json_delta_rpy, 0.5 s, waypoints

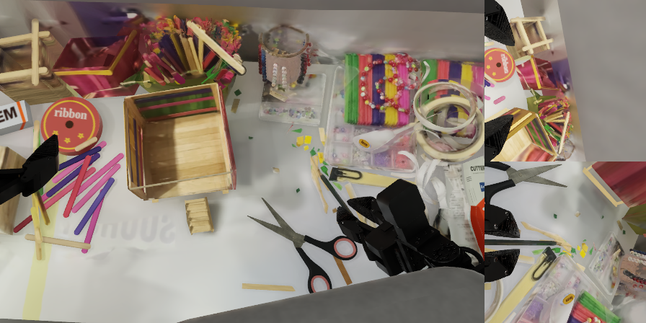R 336 -132 12, 50 39 -77, 62 -79 0, 15. L 376 330 250, 78 -22 -58, -28 -96 -1, 92. Camera 153 36 897, 28 2 -96, 6 -100 0

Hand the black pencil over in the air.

{"right": {"position": {"x": -0.4, "y": 0.7, "z": 0.1}, "rotation": {"roll": 0.0, "pitch": 0.0, "yaw": 0.4}, "grip": 0.00}}
